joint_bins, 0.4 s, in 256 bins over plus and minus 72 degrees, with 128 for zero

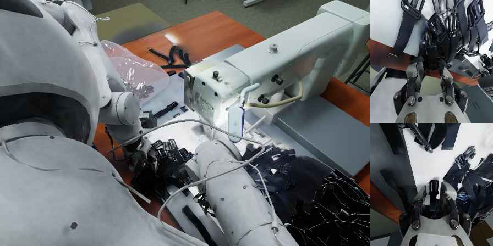R joints -21 -35 -11 -115 -52 -16 65, 317 -197 19, 19 2 -98, 98 4 19, 34. L joints 29 -64 12 -118 -110 38 65, 209 8 35, 15 -19 -97, 62 -74 24, 36. Camera 50 -396 720, 39 53 -75, 81 -59 0

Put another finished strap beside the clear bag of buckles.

128 128 128 128 128 128 128 76 127 127 131 130 129 126 125 67
